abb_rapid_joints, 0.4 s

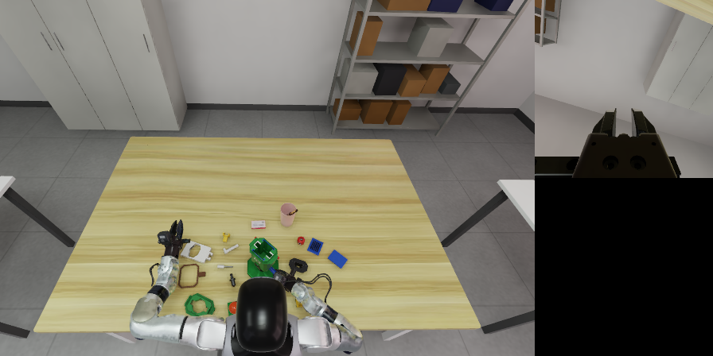R joints -6 -47 38 -36 0 36 14, 252 -57 74, 63 54 -56, -78 40 -48, 18. L joints -22 92 -48 -4 -112 -38 -5, 368 318 264, 100 1 10, 2 94 -33, 16. Camera -130 5 1116, 65 -2 -76, 0 -100 3
T_ROB_R: MoveAbsJ [-5.7,-47.5,38.2,-36.4,-0.2,35.8,13.5], vmax, fine, tool0;
T_ROB_R: g_MoveTo 17.7;
T_ROB_L: MoveAbsJ [-22.0,91.9,-48.3,-4.0,-112.1,-37.7,-4.6], vmax, fine, tool0;
T_ROB_L: g_MoveTo 16.2;

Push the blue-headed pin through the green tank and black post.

T_ROB_R: MoveAbsJ [-8.4,-45.3,40.0,-34.6,-1.2,37.4,13.5], vmax, fine, tool0;
T_ROB_R: g_MoveTo 0.0;
T_ROB_L: g_MoveTo 15.4;
